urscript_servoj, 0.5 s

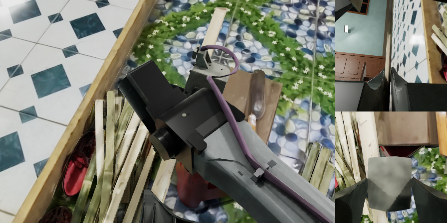R joints 31 96 88 -59 37 55, 356 -65 100, 57 -35 -74, -53 -85 0, 65. L joints -63 96 9 83 -55 77, 262 27 37, 99 -13 -4, -6 -16 -99, 6. Camera 106 16 602, 52 -7 -85, -13 -99 0
servoj([0.5327, 1.6778, 1.5278, -1.0298, 0.6375, 0.9632]) # right
rq_move(65) # right
servoj([-1.0913, 1.6734, 0.1546, 1.4506, -0.9653, 1.3518]) # left
rq_move(239) # left

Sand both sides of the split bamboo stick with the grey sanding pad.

servoj([0.3567, 1.7653, 1.5120, -0.8572, 0.6600, 0.8623]) # right
rq_move(105) # right
servoj([-0.9587, 1.6541, 0.1661, 1.3440, -0.7495, 1.1488]) # left
rq_move(255) # left
